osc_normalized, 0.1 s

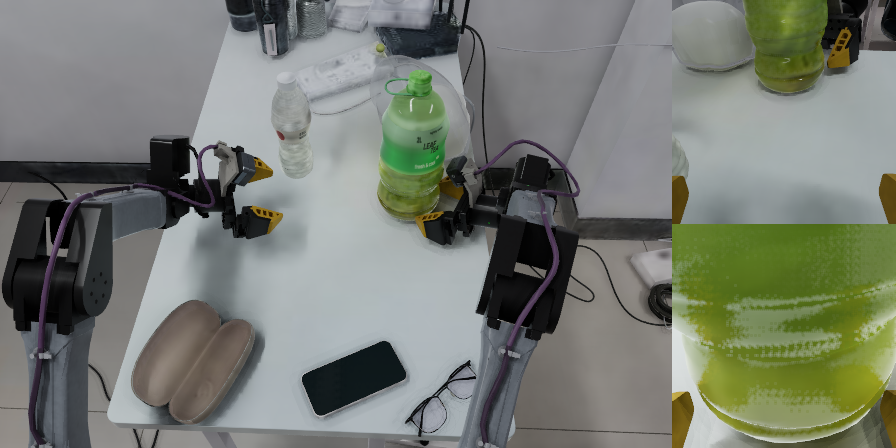R 572 -243 29, 40 87 -27, 90 -44 -7, 93. L 530 47 94, 28 -92 -26, -96 -27 -7, 92. Camera -109 -119 806, 63 5 -78, 5 -100 -3

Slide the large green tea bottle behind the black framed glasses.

[-0.023, 0.035, -0.034, -0.003, 0.010, 0.007, -1.00, 0.000, 0.000, 0.000, 0.000, 0.000, 0.000, -1.00]
